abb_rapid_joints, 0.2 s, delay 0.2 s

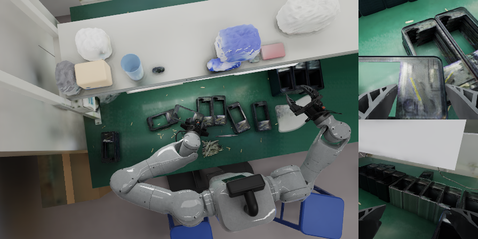R joints -111 -66 149 -118 21 36 65, 362 -414 265, 90 35 -26, 37 -93 2, 79. L joints 27 -30 3 -135 -98 28 51, 351 55 96, 52 -34 -78, -56 -83 -1, 55. Camera 234 196 1384, 11 -4 -99, -23 -97 1
T_ROB_R: MoveAbsJ [-110.9,-66.3,148.7,-118.4,20.5,36.0,64.9], vmax, fine, tool0;
T_ROB_R: g_MoveTo 78.8;
T_ROB_L: MoveAbsJ [27.3,-30.2,2.9,-135.0,-97.6,28.4,51.3], vmax, fine, tool0;
T_ROB_L: g_MoveTo 54.7;

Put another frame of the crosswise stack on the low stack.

T_ROB_L: MoveAbsJ [24.9,-42.7,3.3,-130.8,-85.9,42.9,31.7], vmax, fine, tool0;
T_ROB_L: g_MoveTo 41.7;
